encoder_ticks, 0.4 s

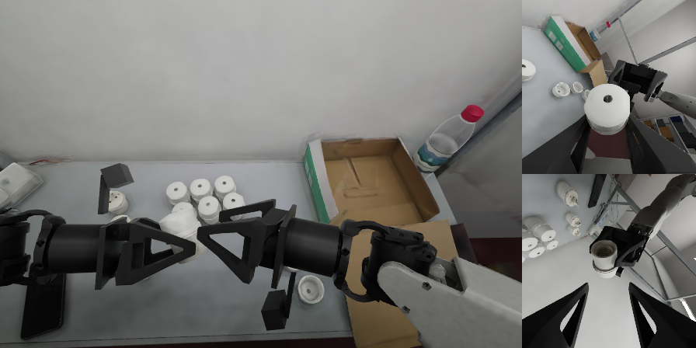R joints -4 -59 35 122 90 22 -18, 412 -61 258, 28 95 -14, -59 29 75, 62. L joints 16 51 -47 -117 95 35 12, 398 -15 222, 8 -97 -23, -49 -24 84, 48. Camera 291 -103 565, 54 -4 -84, -3 -100 3
2007,1378,2445,3436,3071,2293,1839,62,2226,2623,1511,713,3131,2448,2181,48

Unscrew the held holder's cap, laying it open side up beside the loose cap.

1974,1380,2461,3435,3121,2319,1839,63,2240,2634,1495,712,3133,2436,2184,4
